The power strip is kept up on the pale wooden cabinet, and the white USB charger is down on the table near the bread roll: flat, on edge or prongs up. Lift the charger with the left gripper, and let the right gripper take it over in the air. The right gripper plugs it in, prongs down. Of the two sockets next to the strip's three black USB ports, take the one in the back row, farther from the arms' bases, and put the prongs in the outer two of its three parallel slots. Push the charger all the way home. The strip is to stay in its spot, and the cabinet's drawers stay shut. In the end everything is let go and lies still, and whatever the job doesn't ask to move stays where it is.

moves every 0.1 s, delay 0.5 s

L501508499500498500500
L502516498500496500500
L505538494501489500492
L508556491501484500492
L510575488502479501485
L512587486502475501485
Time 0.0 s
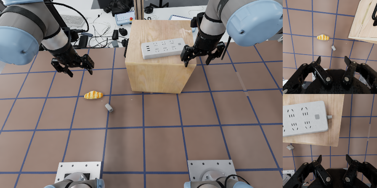C564 R556612337506600497600494504088 L426617332500600495599500512088

L513595484502473501486
L513600483502472501486
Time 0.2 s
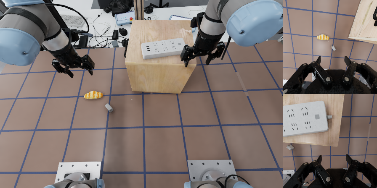C564 R556612337506600497600494504088 L426619331501600495599500514088

L513600483502472501486
L513600483502472501487
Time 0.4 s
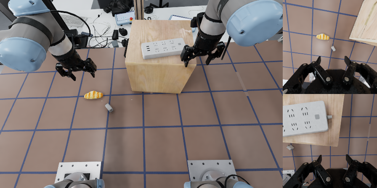C564 R556612337506600497600494504088 L427626330501600496598500521081

L512589484502475501489
L510579486502478501490
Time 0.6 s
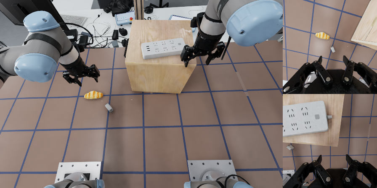C564 R556612337506600497600494504088 L428637329501600497595500531074

L508561488501483500495
L506546491501487500495
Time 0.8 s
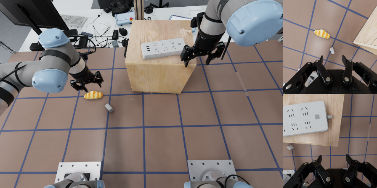C564 R556612337506600497600494504088 L430649327501600498591500542067

L504529494501492500500
L503517497500495500500
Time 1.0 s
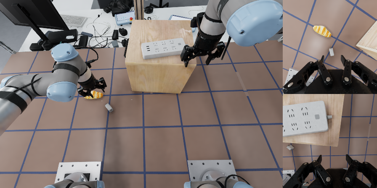C564 R556612337506600497600494504088 L431661325500600499585500553060

L502509498
L501505499
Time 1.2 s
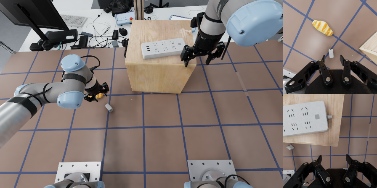C564 R556612337506600497600494504088 L432670324500600499580500560056

L500503499
hold
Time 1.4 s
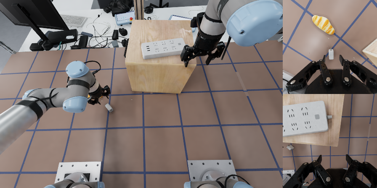C564 R556612337506600497600494504088 L433675323500600500577500564055

hold
hold
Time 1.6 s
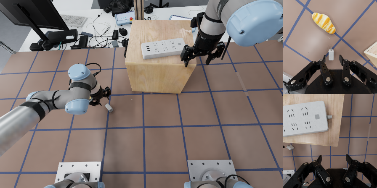C564 R556612337506600497600494504088 L433677322500600500576500565055

hold
hold
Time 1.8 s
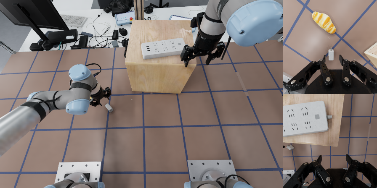C564 R556612337506600497600494504088 L433677322500600500576500566055

hold
L500507500
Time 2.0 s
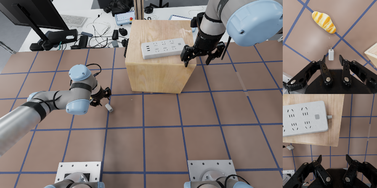C564 R556612337506600497600494504088 L433677322500600500575500566055

L500514500
L499527499
L499538498
L499541498
L499542498
L499537499
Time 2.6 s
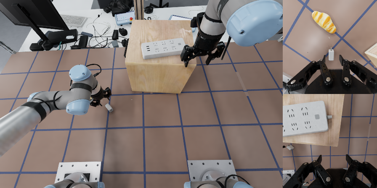C564 R556612337506600497600494504088 L433678322500600500575500566055

L499533499
L499525500
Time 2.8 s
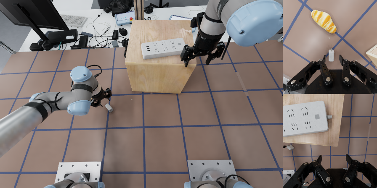C564 R556612337506600497600494504088 L433682322500600500575500566055

L499519500
L500512500501501500460
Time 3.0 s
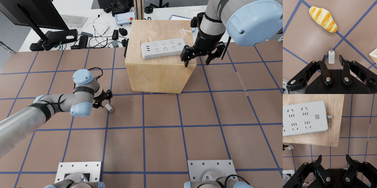C564 R556612337506600497600494504088 L433687322500600500576500566055

L500507500500501500460
L500503500500500500460
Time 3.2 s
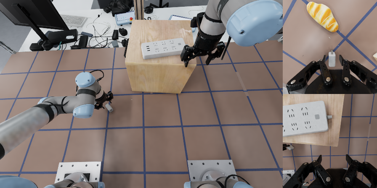C564 R556612337506600497600494504088 L433691321500600500576500566055

L500500500
L500499500500500500462
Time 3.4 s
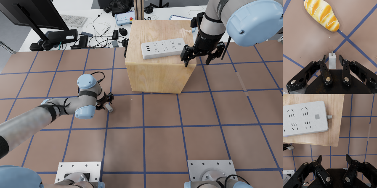C564 R556612337506600497600494504088 L433694321500600500576500566055

L500499500500500500471
L500499500500500500471
